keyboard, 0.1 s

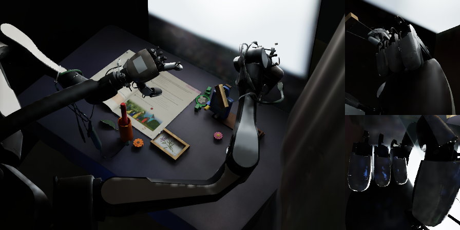R 223 873 791, -56 76 31, -78 -37 -50, 2, tips 22 81 70, 23 55 76, 9 71 10, 26 66 -2, 39 65 -17. L -12 886 851, 81 57 -14, 59 -76 27, 89, tips 33 -122 79, 29 -5 84, 25 -66 19, 40 -65 2, 52 -63 -12. Camera 1119, 0 79 62, 100 0 0

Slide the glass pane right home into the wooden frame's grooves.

R> a12 s5 i2 e2 j3 x2 L> a5 f1 s7 k3 q2 l1 z5
